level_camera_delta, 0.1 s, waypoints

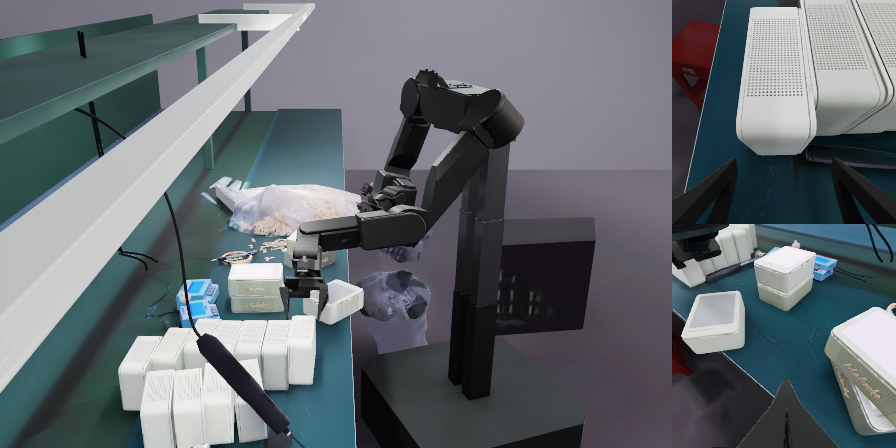R 60 698 1862, -71 42 -56, -62 1 78, 0. L -79 754 1417, -4 65 -76, -100 -1 4, 71. Camera 840, 0 34 94, 100 0 0

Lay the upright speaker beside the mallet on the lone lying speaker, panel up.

R500500500500500500500 L504498481499498500502
